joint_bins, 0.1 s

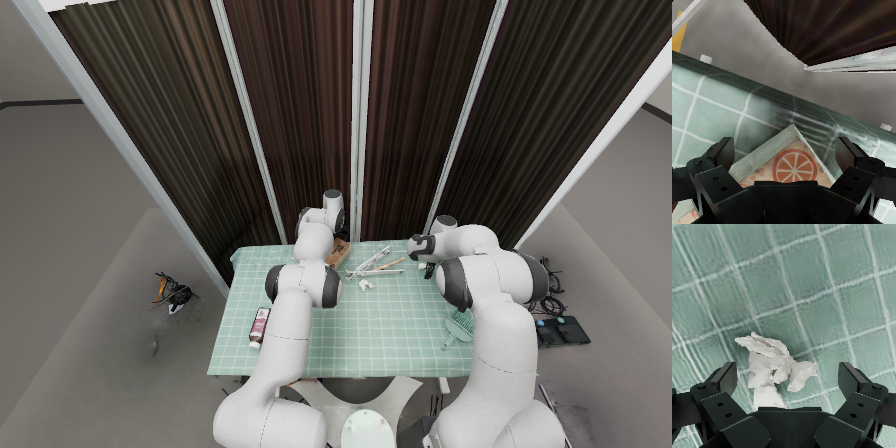R joints 6 35 -11 -111 10 145 54, 615 -300 33, 0 -1 -100, -94 34 0, 85. L joints -10 63 1 -57 -2 122 -76, 779 126 37, 3 -1 -100, 38 -92 2, 85. Camera -71 78 1086, 68 3 -73, 2 -100 -3

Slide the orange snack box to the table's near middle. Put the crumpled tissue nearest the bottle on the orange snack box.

128 130 128 129 128 129 128 245 127 124 128 121 128 128 128 255
